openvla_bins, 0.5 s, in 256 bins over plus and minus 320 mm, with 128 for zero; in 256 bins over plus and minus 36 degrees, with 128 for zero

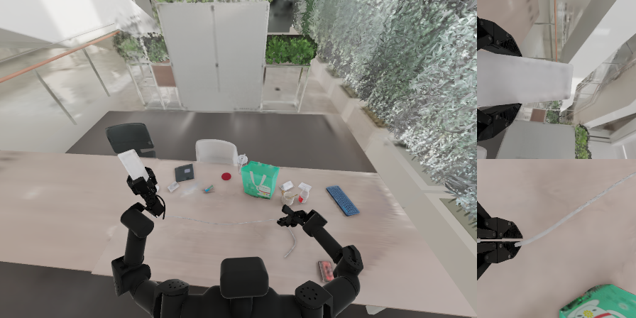R 293 450 1288, -49 41 77, 43 -66 62, 5. L -516 68 925, -61 -59 54, 79 -48 37, 76. Camera 1299, -1 -70 -71

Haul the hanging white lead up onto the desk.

149 133 126 124 109 101 0 112 166 162 103 130 76 129
